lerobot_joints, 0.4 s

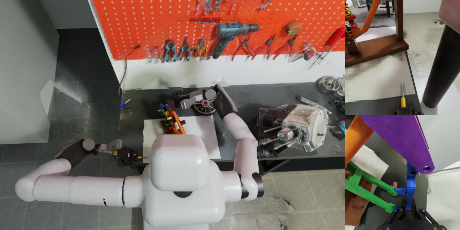R joints 51 22 -49 -53 5 -35 60, 530 27 97, 7 90 -43, 73 25 63, 9. L joints -68 83 116 -97 -41 -31 -50, 239 221 16, -5 -83 -55, -100 7 -1, 23. Camera -117 42 1152, 47 -3 -88, -5 -100 1
{"right_j1.pos": 50.7, "right_j2.pos": 21.7, "right_j3.pos": -49.5, "right_j4.pos": -52.7, "right_j5.pos": 4.5, "right_j6.pos": -35.3, "right_j7.pos": 59.5, "right_grip.pos": 13, "left_j1.pos": -68.2, "left_j2.pos": 83.2, "left_j3.pos": 116.4, "left_j4.pos": -97.5, "left_j5.pos": -40.6, "left_j6.pos": -31.1, "left_j7.pos": -50.3, "left_grip.pos": 32}

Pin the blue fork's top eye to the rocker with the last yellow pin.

{"right_j1.pos": 50.7, "right_j2.pos": 21.7, "right_j3.pos": -49.5, "right_j4.pos": -52.7, "right_j5.pos": 4.5, "right_j6.pos": -35.3, "right_j7.pos": 59.5, "right_grip.pos": 0, "left_j1.pos": -67.6, "left_j2.pos": 82.0, "left_j3.pos": 116.7, "left_j4.pos": -97.7, "left_j5.pos": -40.0, "left_j6.pos": -30.7, "left_j7.pos": -48.5, "left_grip.pos": 13}
